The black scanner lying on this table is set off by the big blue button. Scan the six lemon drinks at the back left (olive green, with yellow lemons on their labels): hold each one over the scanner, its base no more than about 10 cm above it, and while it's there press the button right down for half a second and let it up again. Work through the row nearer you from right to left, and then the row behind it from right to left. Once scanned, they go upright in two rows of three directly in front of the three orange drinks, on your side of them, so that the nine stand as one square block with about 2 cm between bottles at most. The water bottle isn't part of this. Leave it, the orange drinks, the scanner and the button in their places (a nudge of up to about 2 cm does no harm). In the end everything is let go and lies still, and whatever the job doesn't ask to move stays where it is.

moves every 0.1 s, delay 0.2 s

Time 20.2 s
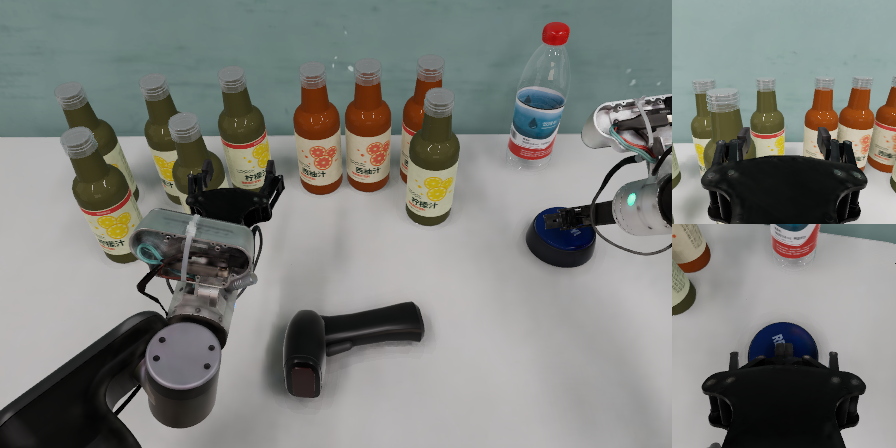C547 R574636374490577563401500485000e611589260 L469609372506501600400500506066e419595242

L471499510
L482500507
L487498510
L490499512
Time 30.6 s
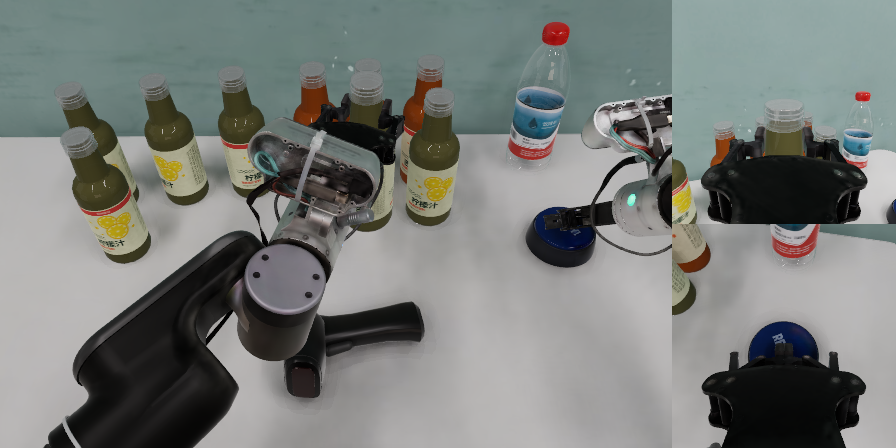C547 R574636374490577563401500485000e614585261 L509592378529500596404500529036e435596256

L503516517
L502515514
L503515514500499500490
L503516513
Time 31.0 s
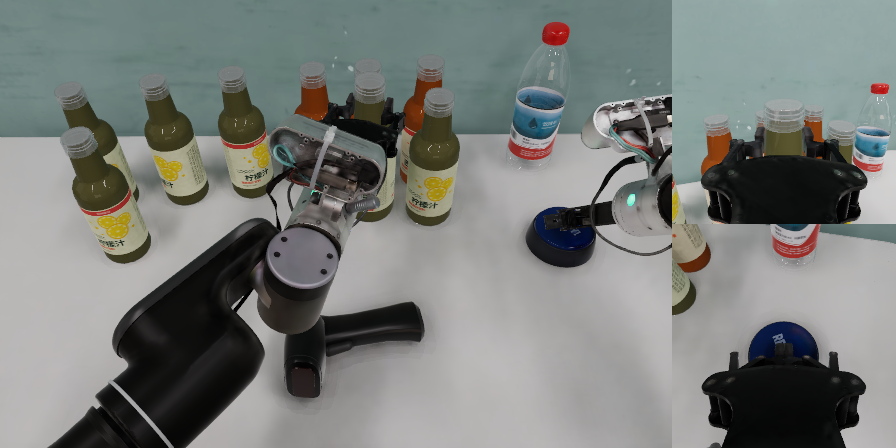C547 R574636374490577563401500485000e614585261 L510598386528500596404500528036e441595261

L501515509
L501513506
L502512504
L502509504
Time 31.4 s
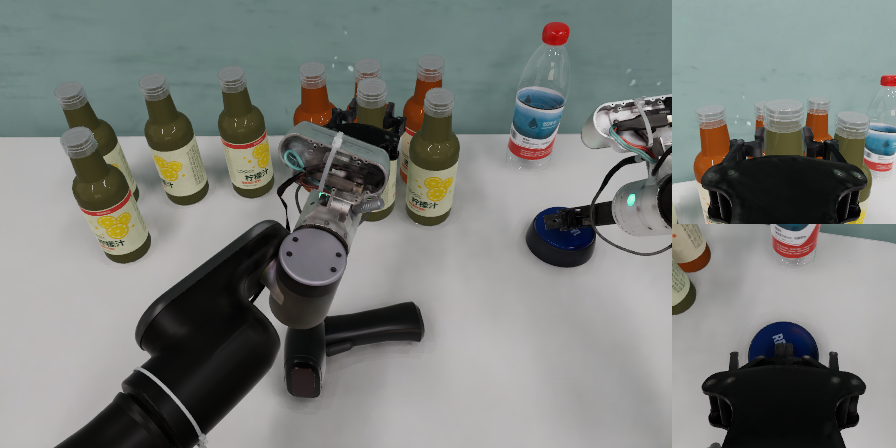C547 R574636374490577563401500485000e615584261 L511604390527500596404500527036e444594263

Re504495501 L501505503
Re504495501 L500505501
L501507501
L501509501e499496505
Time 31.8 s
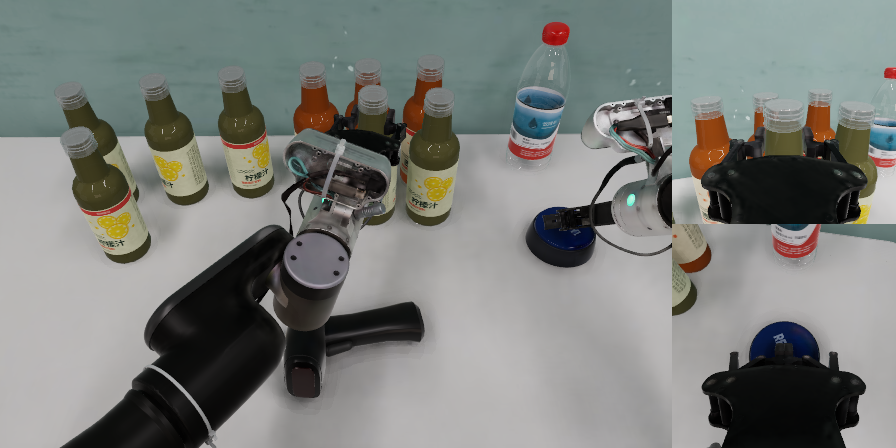C547 R574636374490577563401500485000e615584261 L511606391527500596404500527036e446593264

L501508501e498496505
L499504501
L498503500
L499502500
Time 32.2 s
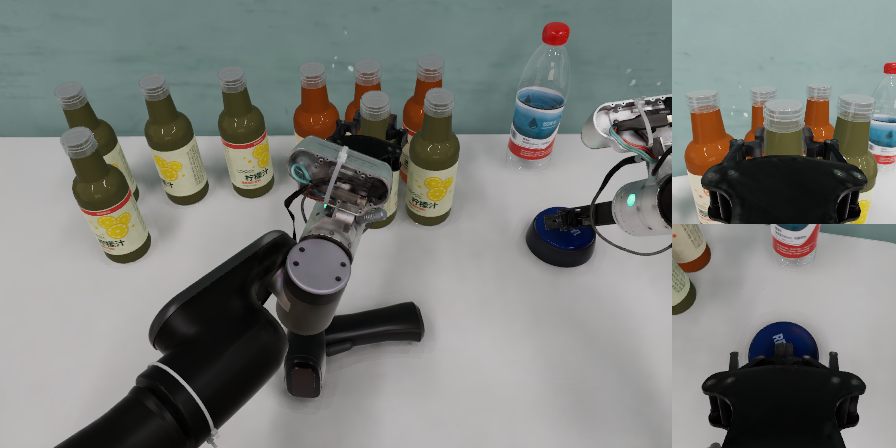C547 R574636374490577563401500485000e615583261 L511608391527500596404500527036e446593265

L499502500
L499502500
L499502500
L499502500
L499502500
L499502500
L499502500
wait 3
L499501500500500500532
L499501500500500500532
L499501500500500500528
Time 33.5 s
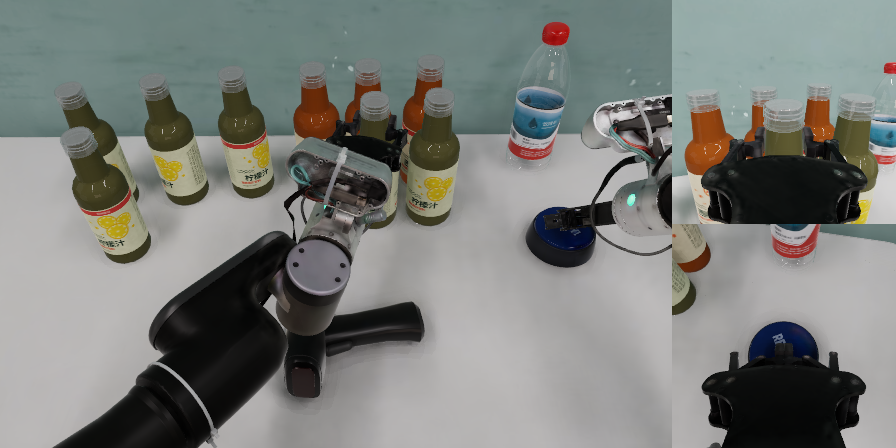C547 R574636374490577563401500485000e615583261 L511608391527500596404500527038e446593265

L500502500499500500510
L500502500
hold
hold
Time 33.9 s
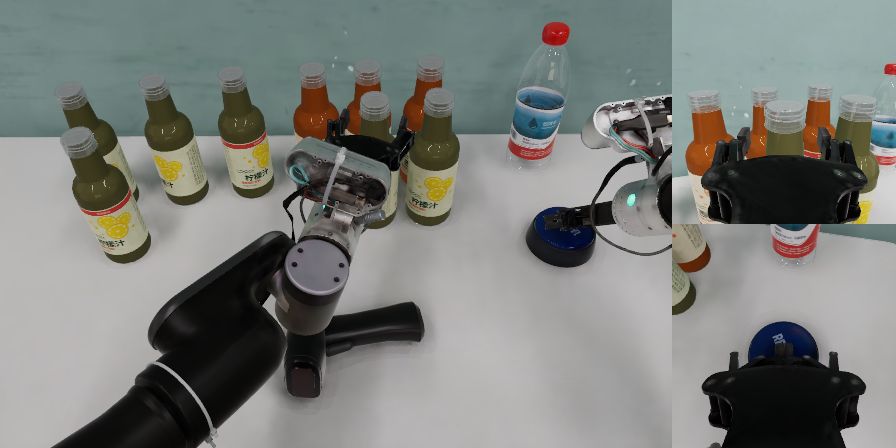C547 R574636374490577563401500485000e615583261 L511608392527500596404500527066e446593265

hold
L496501491
L492501482
L485502476500498500500
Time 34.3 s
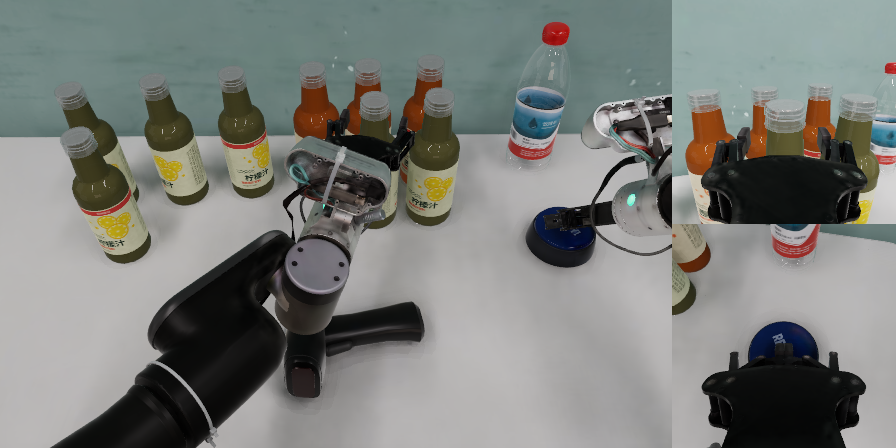C547 R574636374490577563401500485000e615583261 L511608391527500596404500527066e444593263

L480501474500497500500
L475501477500497500500
L472500481500496500500
L470500484500495500500
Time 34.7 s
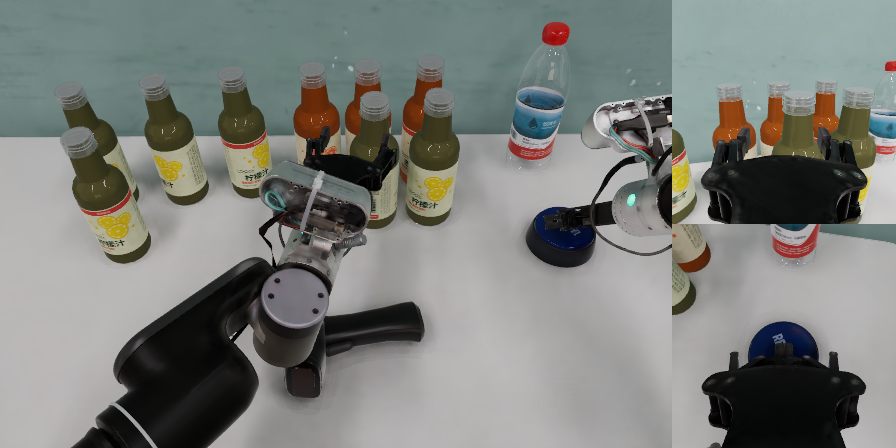C547 R574636374490577563401500485000e615583261 L502608382524500597403500524066e436596257

L470501485500495500500
L468501487500494500500
L467501488500493500500
L467501490500493500500
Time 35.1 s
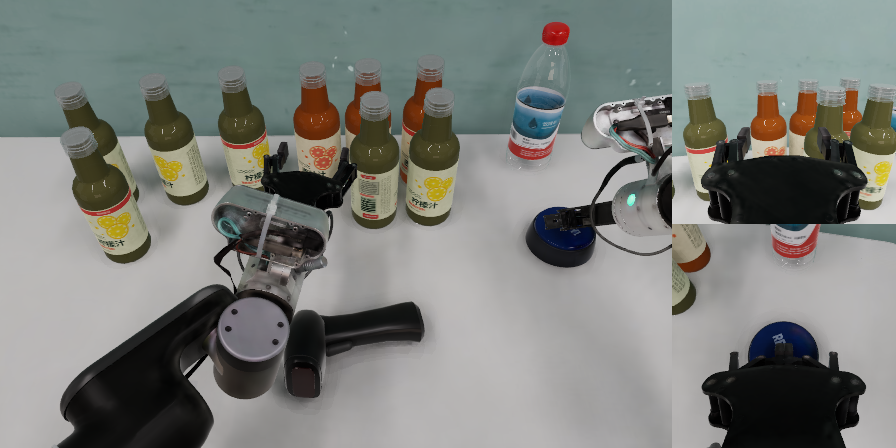C547 R574636374490577563401500485000e615583261 L490608376516500599401500516066e428596250

L467501490500493500500
L466501491500493500500
L466501491500493500500
L465501492499493500500
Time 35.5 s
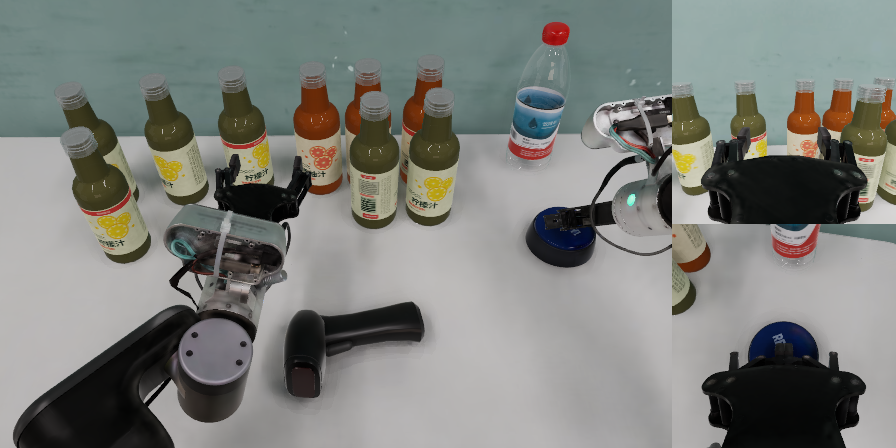C547 R574636374490577563401500485000e615583261 L476608372506499600400499506066e423596244

L466501493499494499500e492501484
L466500494500494500500e492500484
L466501494500495500500
L479500496
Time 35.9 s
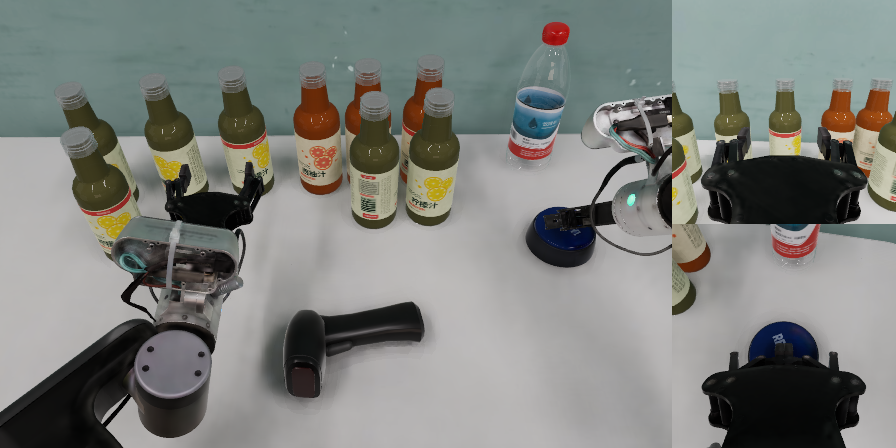C547 R574636374490577563401500485000e615583261 L462608369497500600400500497066e418596239

L483501497500498500500
L483501497
L480501498500498500500
L485500498
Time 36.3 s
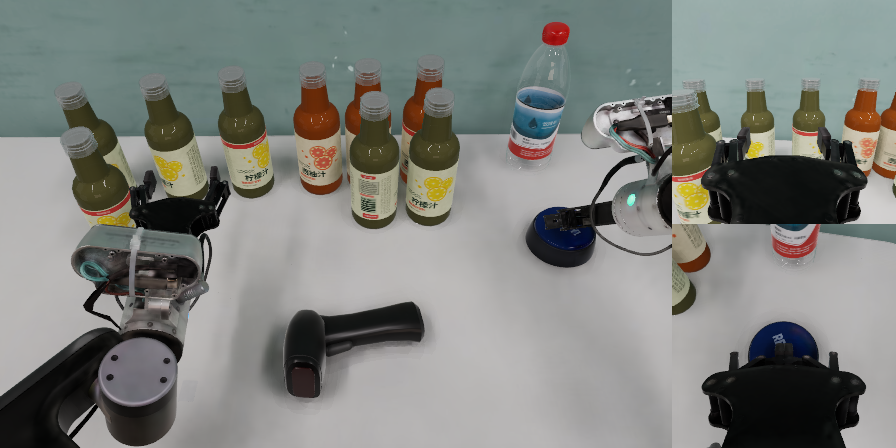C547 R574636374490577563401500485000e615583261 L453608368494500600400500494066e415594236

L488500498
L490501499
L492501499
L495501499
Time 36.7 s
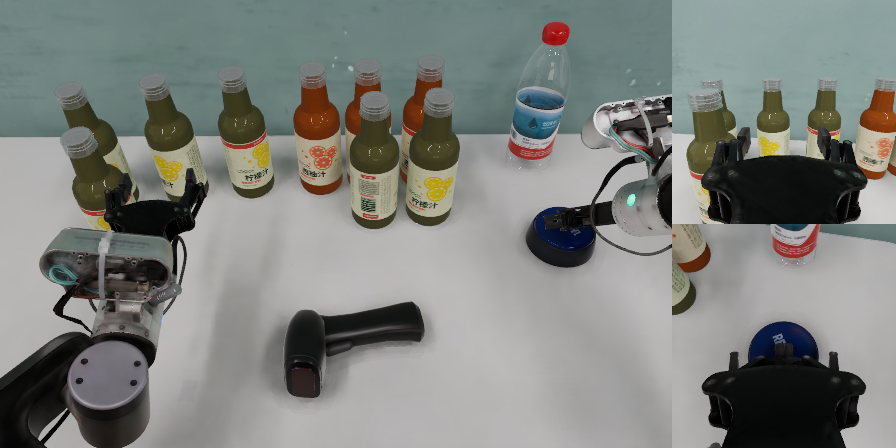C547 R574636374490577563401500485000e615583261 L448608368493500600400500493066e413593234

L495501499
L494501499
L492501499
L494501499
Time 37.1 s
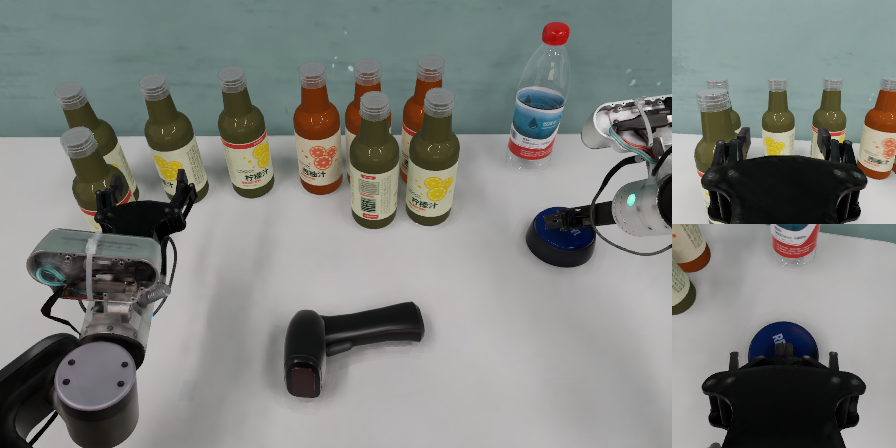C547 R574636374490577563401500485000e615583261 L446608368493500600400500493066e412592233

L497501500
hold
hold
hold
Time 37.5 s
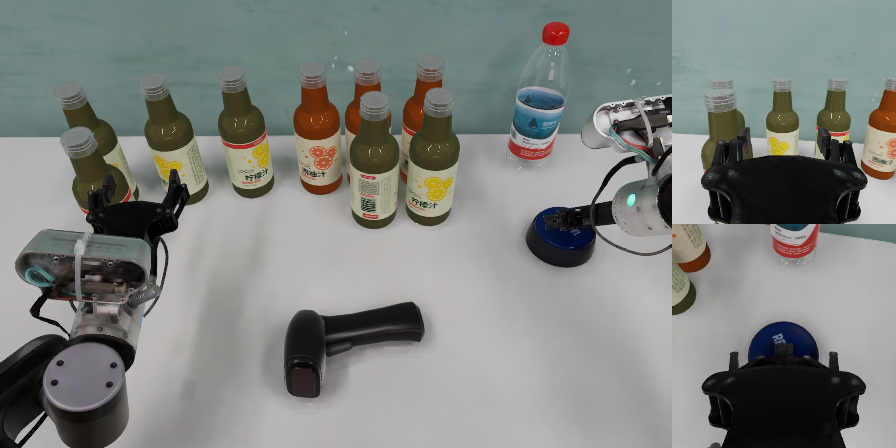C547 R574636374490577563401500485000e615583261 L444608368493500600400500493066e410591233

L490501500
L480501500
L469501503500498500500
L467501505
L478500504
L483500507
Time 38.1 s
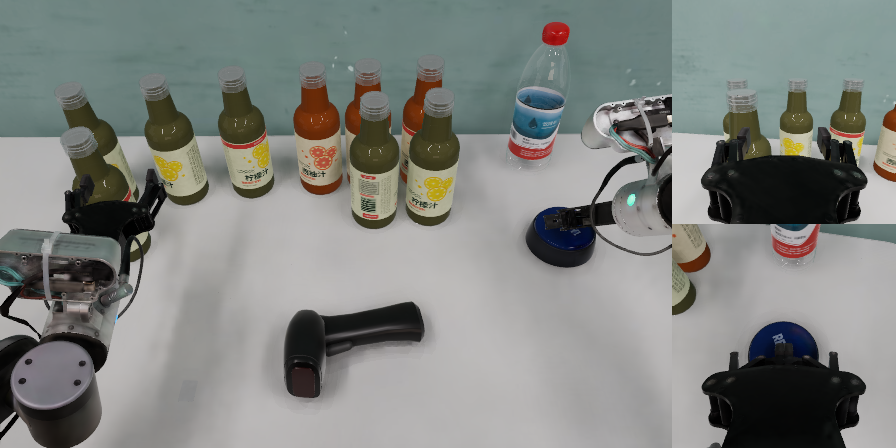C547 R574636374490577563401500485000e615583261 L434608369492500600400501492066e408590232

L485500510
L482499511
L487499511
L492500511
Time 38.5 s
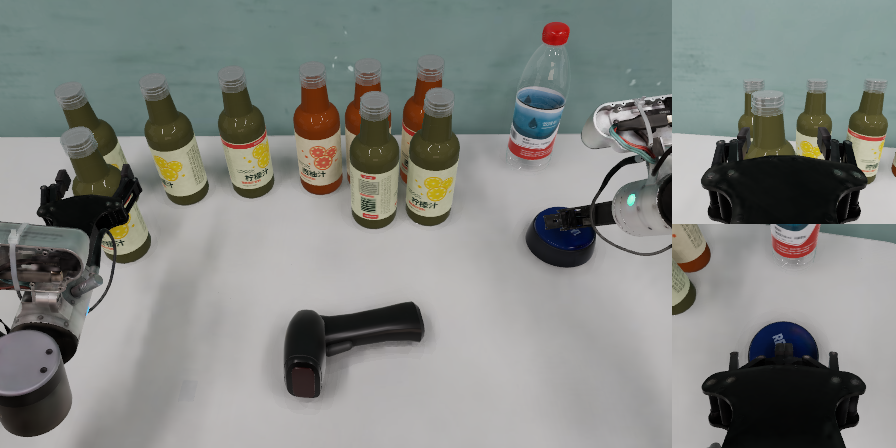C547 R574636374490577563401500485000e615583261 L428608372492500600400500492066e407588233

L495500510
L497500508
L499500505
L500500505
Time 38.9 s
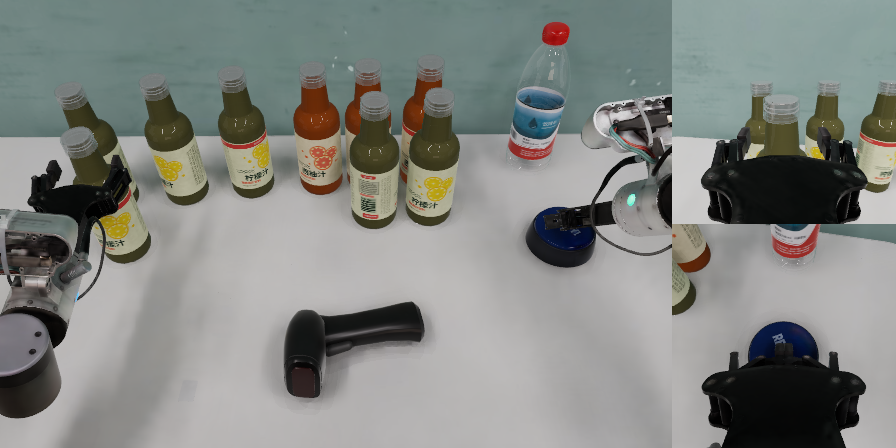C547 R574636374490577563401500485000e615583261 L425608376491500600400500491066e407588236

L500500506
L500500507
L500501506
L501501503
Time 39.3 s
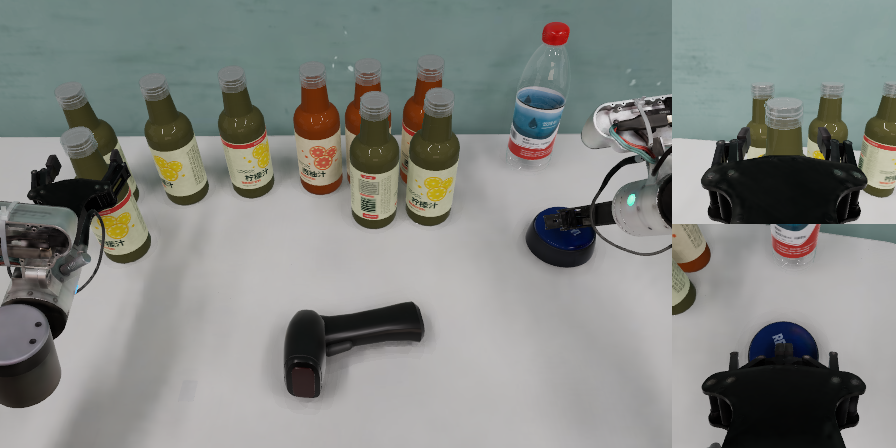C547 R574636374490577563401500485000e615583261 L425608378491500600400500491066e408588237

hold
hold
hold
hold
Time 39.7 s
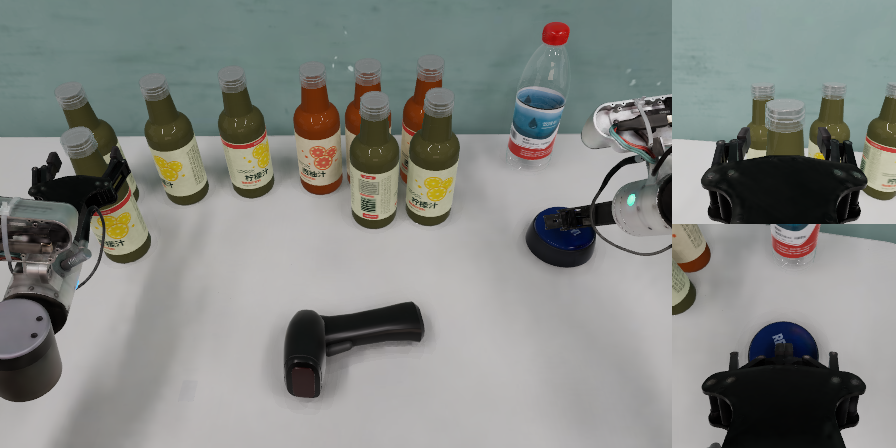C547 R574636374490577563401500485000e615583261 L425608379491500600400500491066e408588238

hold
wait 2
L500500500500500500460
L500500500500500500460
L500500500500500500460
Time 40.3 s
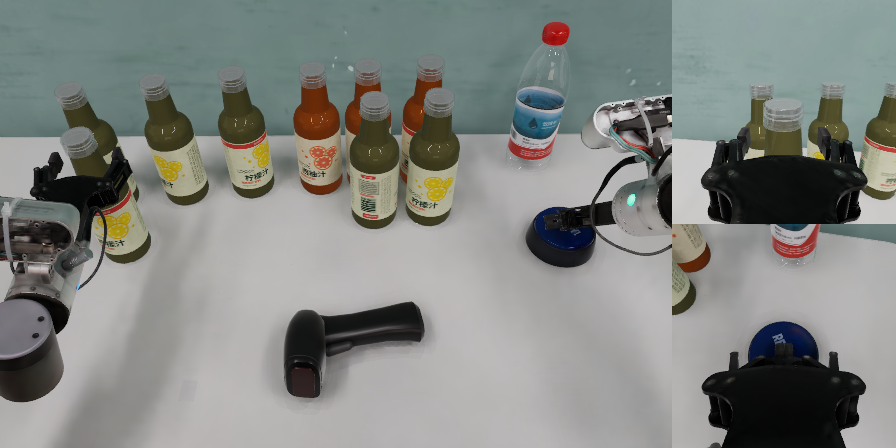C547 R574636374490577563401500485000e615583261 L425608379492500600400500492056e409588238

L500500500500500500464
L500500500500500500465
L500500500500500500465
L503491499
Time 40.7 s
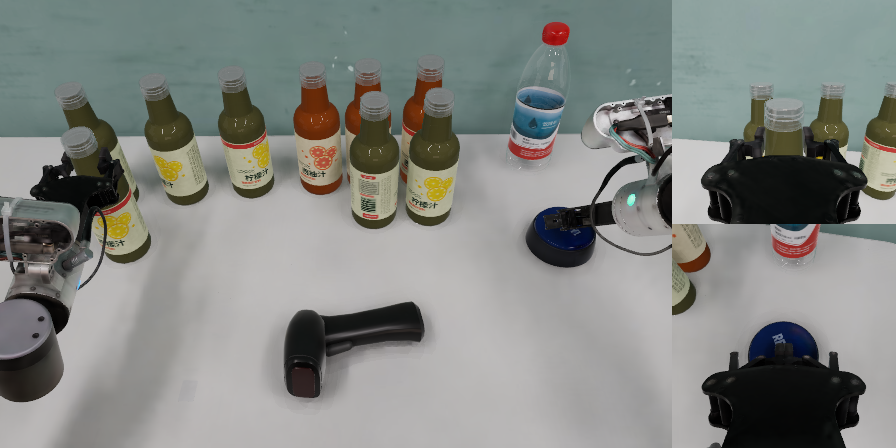C547 R574636374490577563401500485000e615583261 L425608379491500600400500491036e408588238

L506482497
L514474492501502500490
L519468489502502500490
L525472486502503500490
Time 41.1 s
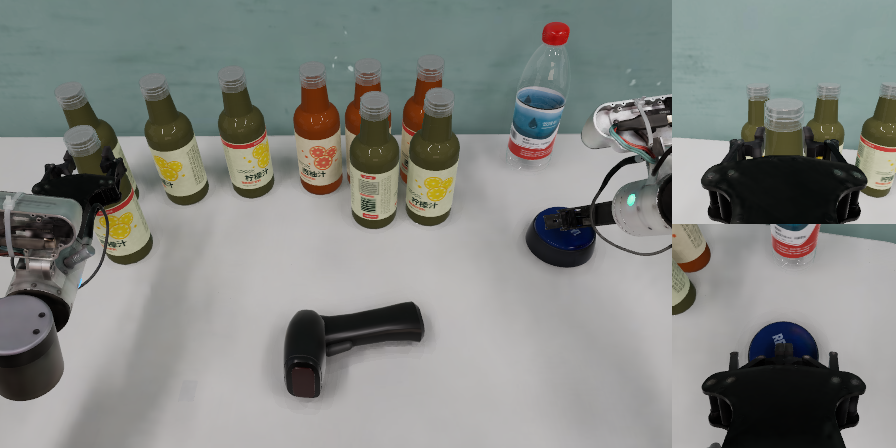C547 R574636374490577563401500485000e615583261 L427605377492502600400500492036e407588237

L527475485502504500490
L528478484501504500490
L529480483501504500490
L531481483502506499490
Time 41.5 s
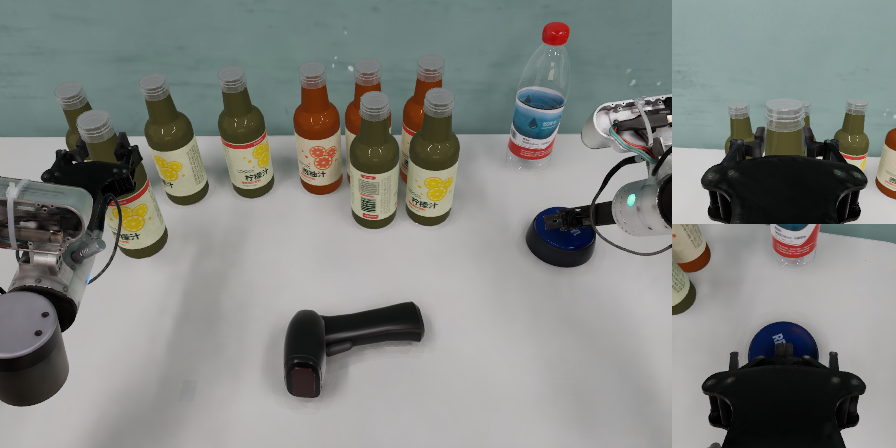C547 R574636374490577563401500485000e615583261 L438597371496502600400499496036e405586234

L530483483502506500490
L530485482501506500490
L531485482501506500490
L530486482501506500490
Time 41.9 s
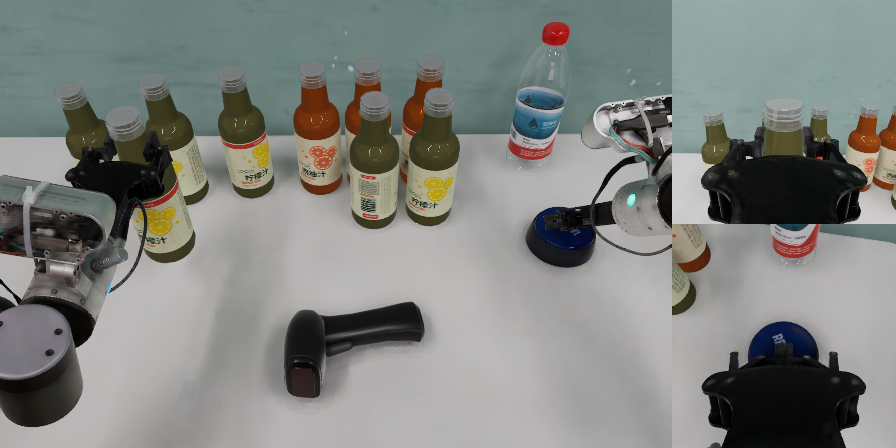C547 R574636374490577563401500485000e615583261 L450592364504501600400500504036e403585231

L530486482502506500490
L531487481502507500490e502503493
L531488481501507500490e503504494
L531488482501506499490
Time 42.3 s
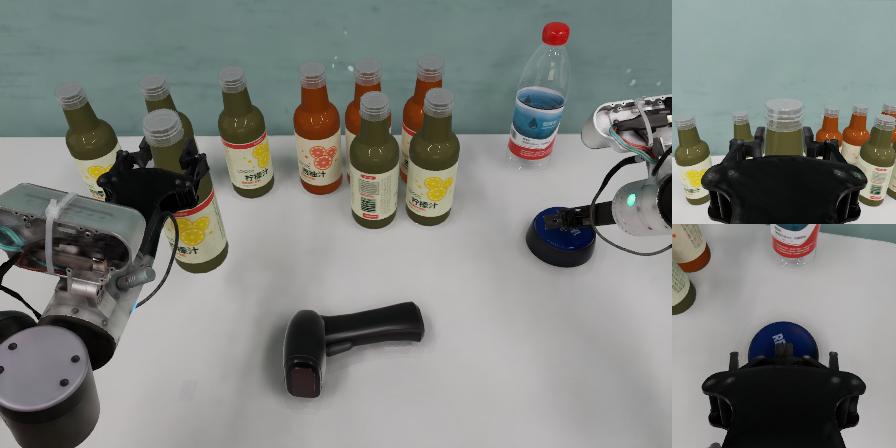C547 R574636374490577563401500485000e615583261 L462589357513501599401499513036e403585229

L531488482502506499490
L532490481501506499490
L531491481501506500490
L532490481501506500490
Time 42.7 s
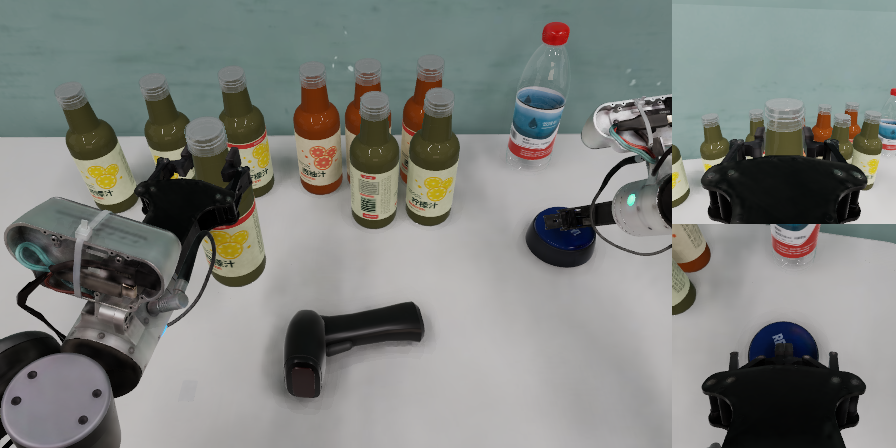C547 R574636374490577563401500485000e615583261 L474587350521502598402500521036e404587228

L532491481501505499490
L532491481502504499490
L531492482501504499490
L519494489501503499490
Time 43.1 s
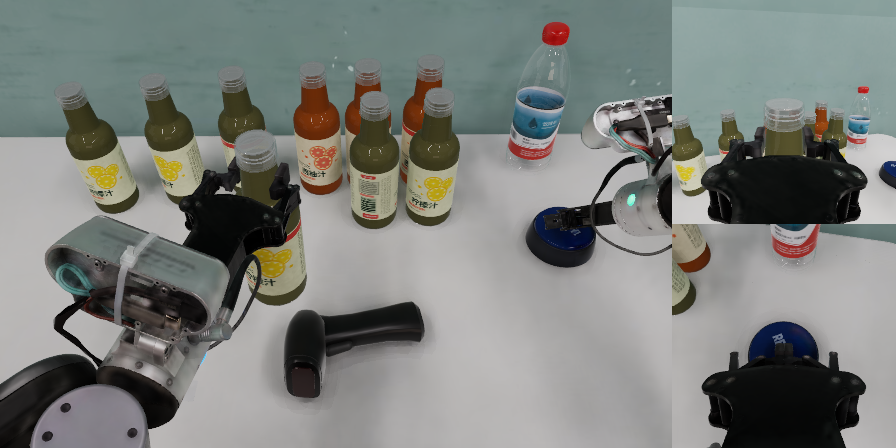C547 R574636374490577563401500485000e615583261 L487585343528501596404499528036e406589228

L516492490
L517492490502501500490
L519493489
L514493492
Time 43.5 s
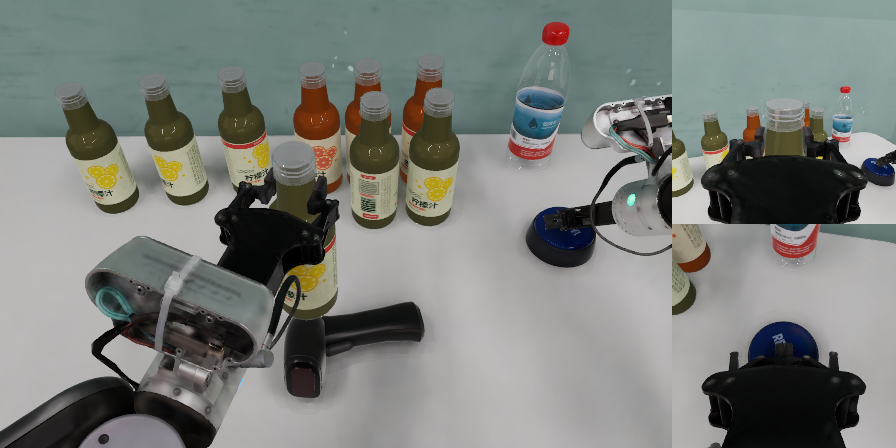C547 R574636374490577563401500485000e615583261 L495585338531502595405499531036e409591228

L511493493501501499490
L509493494
L508493496
L505493497
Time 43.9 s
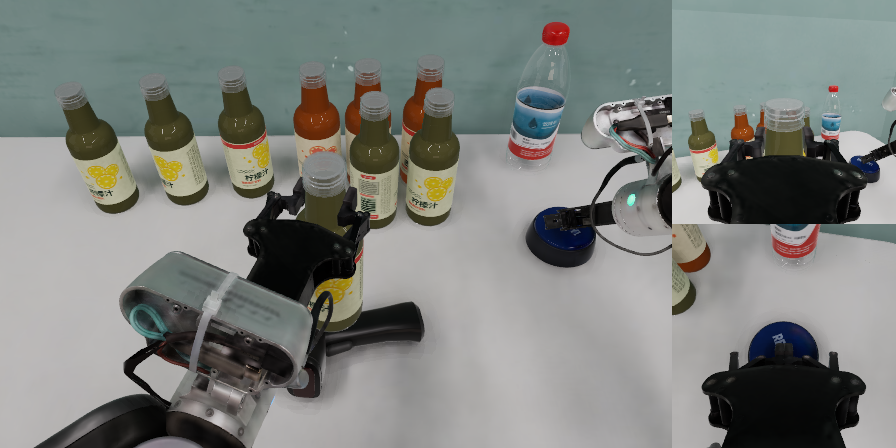C547 R574636374490577563401500485000e615583261 L499585335532502595405500532036e411593229

L504493497
L505493497
L507494496
L506494497
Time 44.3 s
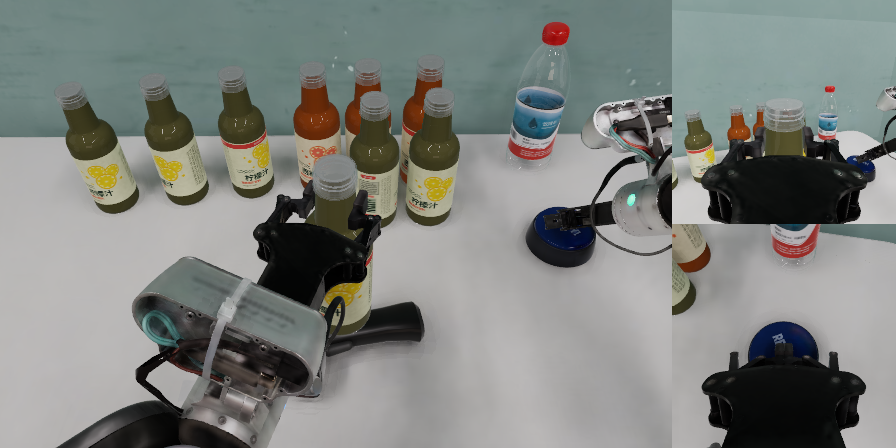C547 R574636374490577563401500485000e615583261 L501585334532502595405500532036e413594229

L503494498
L500494499
L499493500
L499493500
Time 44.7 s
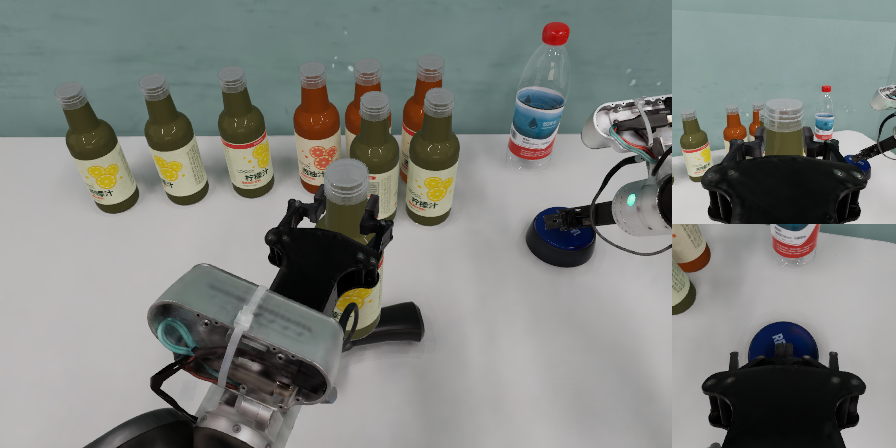C547 R574636374490577563401500485000e615583261 L503585333532502595405500532036e414595229

L499494500
L499494500
L499494500
L499494500
R500505500 L499494500
R500510500 L499496501
R500512499 L499497501
R499509498 L500498501
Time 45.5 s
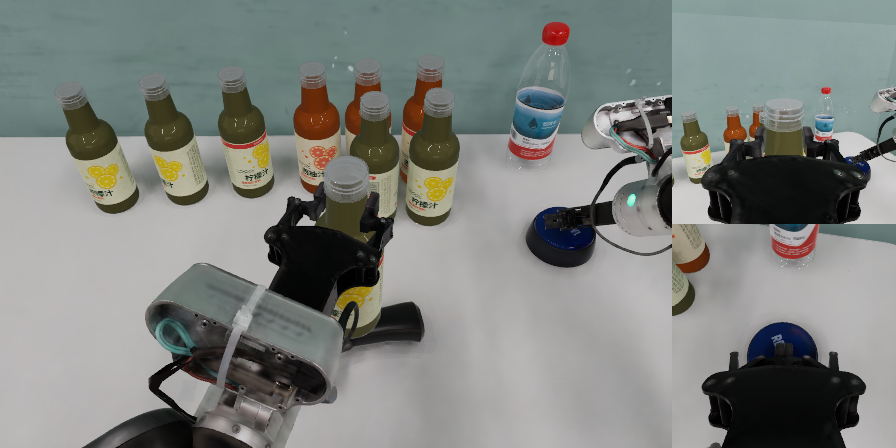C547 R574637374491576564401500485000e615584261 L503584333532501595405500532036e414595229

R499507498
R499508497
R500509495
R500511493
